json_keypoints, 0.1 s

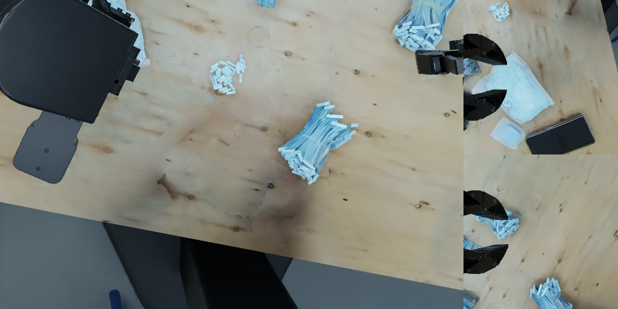R 282 -232 112, 0 0 -100, -26 97 0, 43. L 278 235 110, 1 2 -100, 44 90 2, 44. Camera 297 199 850, -20 -18 -96, 3 -98 18
{"right": {"points": [282.3, -232.2, 231.7, 290.6, -262.5, 111.6, 274.2, -201.2, 111.8]}, "left": {"points": [276.5, 232.6, 229.6, 292.3, 263.4, 110.4, 264.2, 206.2, 108.9]}}

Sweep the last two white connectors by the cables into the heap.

{"right": {"points": [282.1, -232.1, 231.7, 290.4, -262.3, 111.7, 274.1, -201.4, 111.8]}, "left": {"points": [281.0, 241.1, 230.7, 293.3, 272.2, 111.2, 271.5, 212.7, 110.3]}}
